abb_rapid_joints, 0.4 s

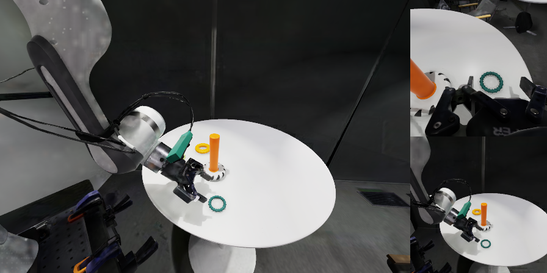R joints -4 20 -6 -143 -125 138 -14, 483 -195 70, 47 -67 -58, -81 -58 0, 88. Camera 251 -420 454, 60 63 -49, 72 -70 -1
MoveAbsJ [-4.1,19.9,-6.0,-143.4,-125.1,138.1,-13.6], vmax, fine, tool0;
g_MoveTo 88.0;

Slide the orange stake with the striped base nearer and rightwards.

MoveAbsJ [-3.9,20.0,-6.1,-143.6,-125.2,138.0,-13.2], vmax, fine, tool0;
